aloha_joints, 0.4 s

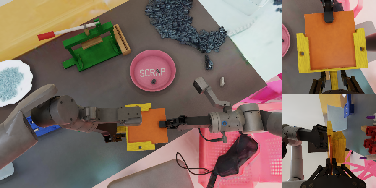R joints 57 81 -107 -110 127 24 49, 294 -115 164, 27 96 0, 0 0 -100, 3. L joints -99 37 103 -109 -52 42 -49, 323 -2 153, -11 -41 -90, -96 27 0, 35. Camera 168 -52 855, 32 -5 -95, -32 -95 -6
[-1.735, 0.644, 1.792, -1.911, -0.910, 0.742, -0.847, 0.48, 0.988, 1.409, -1.861, -1.921, 2.223, 0.417, 0.851, 0.04]

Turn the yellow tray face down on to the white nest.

[-1.775, 0.625, 1.788, -1.905, -0.912, 0.788, -0.880, 0.50, 0.989, 1.409, -1.861, -1.921, 2.223, 0.417, 0.854, 0.00]
